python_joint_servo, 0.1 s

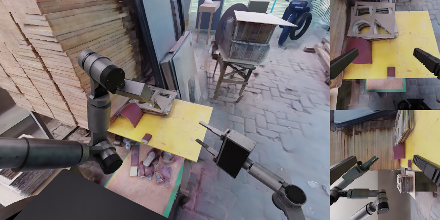R joints 121 -93 -107 -71 87 50 15, 556 52 140, 40 92 0, 0 0 -100, 92. L joints -131 -100 116 -127 11 133 -19, 583 316 201, 62 -1 -79, -1 -100 0, 92. Torso joints 321. Base. Head 23 40. Camera 136 22 590, 71 30 -64, 39 -92 0
right.servo_j([2.108, -1.617, -1.875, -1.241, 1.516, 0.866, 0.257])
right.gripper.move(0.092)
left.servo_j([-2.284, -1.753, 2.031, -2.212, 0.189, 2.323, -0.330])
left.gripper.move(0.092)
torso.move(0.321)
base.move(0.000, 0.000, 0.000)
head.move(0.398, 0.698)

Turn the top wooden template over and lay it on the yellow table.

base.move(0.009, -0.006, 0.000)
head.move(0.397, 0.698)
